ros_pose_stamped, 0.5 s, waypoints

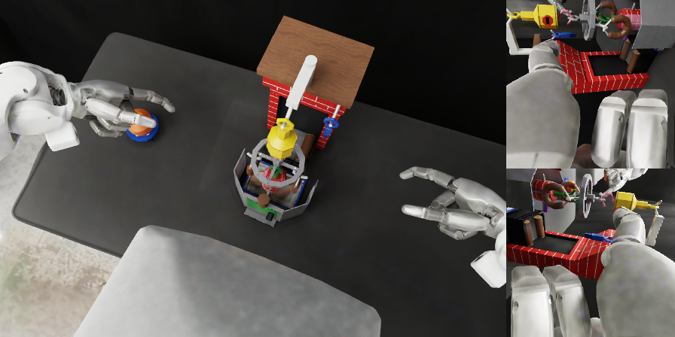R 415 -232 261, -21 91 -36, -75 8 65, 93, tips -61 -46 198, -62 -154 196, -22 -77 96, -3 -81 91, 17 -87 82. L 432 251 258, -20 -95 -26, 64 7 -77, 92, tips -56 52 197, -58 160 195, -17 82 97, 2 84 90, 22 86 82. Camera 197 -12 875, 30 9 -95, 28 -96 0
right_pose: {position: {x: 0.4154, y: -0.2317, z: 0.2608}, orientation: {x: -0.406, y: 0.719, z: 0.542, w: 0.157}}
right_gripper: {position: 0.0927}
right_thumb: {thumb_x: -0.0609, thumb_y: -0.0456, thumb_z: 0.1978}
right_index: {index_x: -0.0617, index_y: -0.1542, index_z: 0.1956}
right_middle: {middle_x: -0.0224, middle_y: -0.0775, middle_z: 0.0960}
right_ring: {ring_x: -0.0032, ring_y: -0.0815, ring_z: 0.0910}
right_little: {little_x: 0.0166, little_y: -0.0867, little_z: 0.0822}
left_pose: {position: {x: 0.4321, y: 0.2509, z: 0.2577}, orientation: {x: 0.332, y: 0.719, z: -0.595, w: 0.134}}
left_gripper: {position: 0.0920}
left_thumb: {thumb_x: -0.0561, thumb_y: 0.0524, thumb_z: 0.1972}
left_index: {index_x: -0.0584, index_y: 0.1602, index_z: 0.1946}
left_middle: {middle_x: -0.0166, middle_y: 0.0818, middle_z: 0.0973}
left_ring: {ring_x: 0.0018, ring_y: 0.0836, ring_z: 0.0902}
left_little: {little_x: 0.0221, little_y: 0.0858, little_z: 0.0821}

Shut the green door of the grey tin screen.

right_pose: {position: {x: 0.4371, y: -0.2634, z: 0.2687}, orientation: {x: -0.404, y: 0.714, z: 0.555, w: 0.132}}
right_gripper: {position: 0.0946}
right_thumb: {thumb_x: -0.0608, thumb_y: -0.0459, thumb_z: 0.1978}
right_index: {index_x: -0.0615, index_y: -0.1538, index_z: 0.1957}
right_middle: {middle_x: -0.0224, middle_y: -0.0776, middle_z: 0.0959}
right_little: {little_x: 0.0165, little_y: -0.0868, little_z: 0.0821}
left_pose: {position: {x: 0.4431, y: 0.2581, z: 0.2659}, orientation: {x: 0.416, y: 0.706, z: -0.559, w: 0.124}}
left_gripper: {position: 0.0953}
left_thumb: {thumb_x: -0.0560, thumb_y: 0.0526, thumb_z: 0.1972}
left_index: {index_x: -0.0582, index_y: 0.1599, index_z: 0.1947}
